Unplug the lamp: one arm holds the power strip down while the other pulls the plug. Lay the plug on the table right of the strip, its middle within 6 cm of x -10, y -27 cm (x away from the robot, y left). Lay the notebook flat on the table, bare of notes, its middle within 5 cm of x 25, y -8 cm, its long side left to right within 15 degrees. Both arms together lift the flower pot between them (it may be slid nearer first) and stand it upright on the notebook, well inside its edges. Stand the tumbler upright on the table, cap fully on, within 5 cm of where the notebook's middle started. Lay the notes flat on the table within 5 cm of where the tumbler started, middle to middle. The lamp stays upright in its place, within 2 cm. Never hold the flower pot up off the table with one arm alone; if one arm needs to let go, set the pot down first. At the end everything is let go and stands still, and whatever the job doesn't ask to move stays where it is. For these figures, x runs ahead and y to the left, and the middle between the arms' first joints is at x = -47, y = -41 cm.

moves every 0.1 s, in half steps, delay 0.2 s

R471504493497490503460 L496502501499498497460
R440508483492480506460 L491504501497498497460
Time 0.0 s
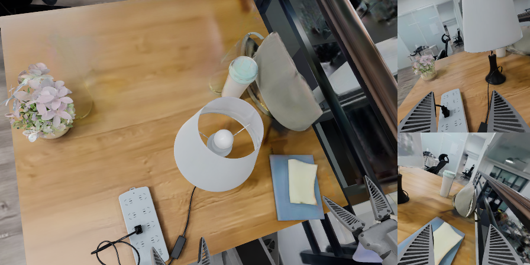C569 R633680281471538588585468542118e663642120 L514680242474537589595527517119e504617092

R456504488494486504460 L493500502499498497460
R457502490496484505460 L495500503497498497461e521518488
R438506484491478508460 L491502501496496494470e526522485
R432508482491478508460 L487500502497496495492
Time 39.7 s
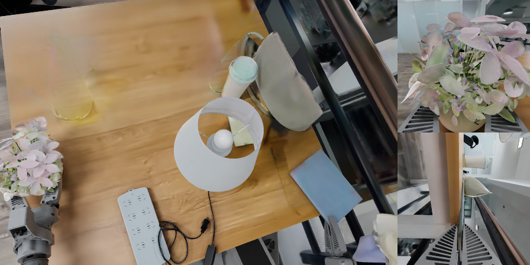C569 R645717262498503600500400503008e661647123 L412708289471532590595500531106e479637151

R431438492498470499492
R422452487500466500492
R423464486500466500492
R436476490501472498492
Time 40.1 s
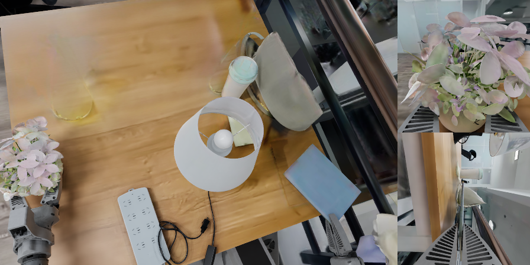C569 R634705262481504598500400504008e669642120 L412708289471532590595500531106e479637151

R437478488501474498492
R431478486501472498492
R431476486501472498492
R432478484503474499492
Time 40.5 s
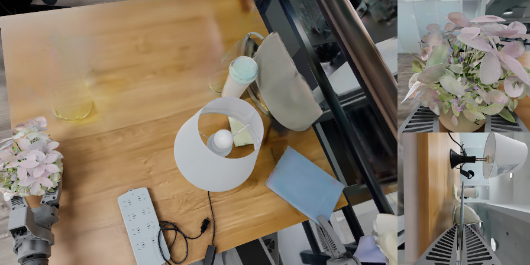C569 R621701259462504593498400504008e678640122 L412708289471532590595500531106e479637151

R428480481502474501492
R425482480500474500492
R451486488503484499492
R452486487502484501492e525508519
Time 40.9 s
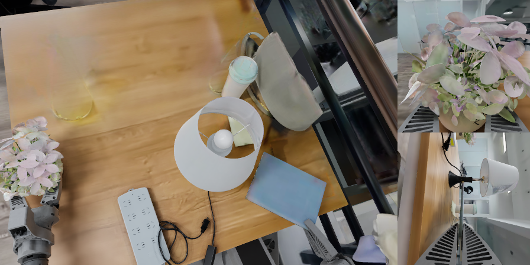C569 R607697256447505585497400504008e685640124 L412708289471532590595500531106e479637151

R435486481500480500492e530512524
R423482479502476501492
R449486488502484501492
R449486488502486501492
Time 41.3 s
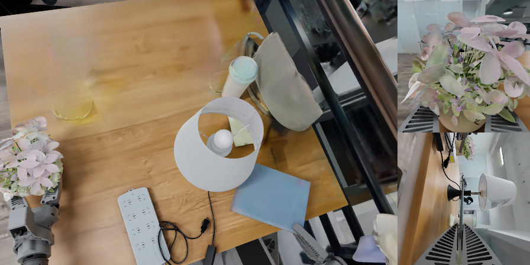C569 R596695253437505577497400503008e689642128 L412708289471532590595500531106e479637151

R433486485500482500492
R423482484502478501492
R451486490502486501492
R448488492502486501492
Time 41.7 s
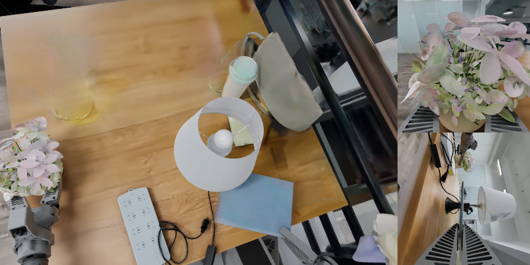C569 R585693250428505570496400503008e691646132 L412708289471532590595500531106e479637151

R434488491500482500492
R421482491502480501492
R449484494502488501492
R451486497502488501492
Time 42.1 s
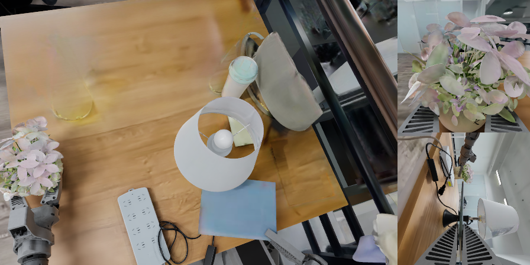C569 R573692248421506561496400503008e691651136 L412708289471532590595500531106e479637151

R435490494500484500492
R422484494502482501492
R451486497502490501492
R451490501502490501492
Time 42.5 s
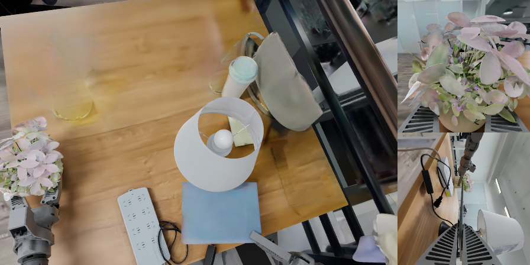C569 R561690247416506553495400503008e689658142 L412708289471532590595500531106e479637151

R435494500500488500492
R423490505499484502492
R451488507499490502492
R452492512502492501492
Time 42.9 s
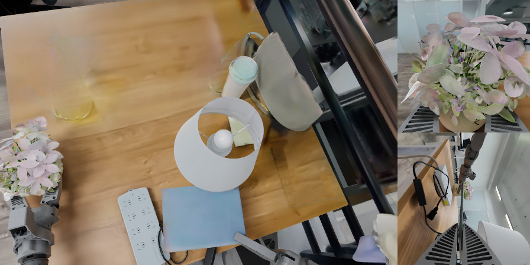C569 R550690246411507546494400503008e685665148 L412708289471532590595500531106e479637151

R436496509500490500492
R424494515499488502492
R450492513501492503492
R451494516501494503492
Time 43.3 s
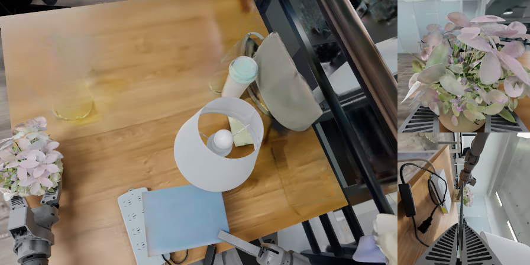C569 R541690248409507541493400502008e680671155 L412708289471532590595500531106e479637151

R438500518500492500492
R426498522500490500492
R452494518
R452494518499496502492
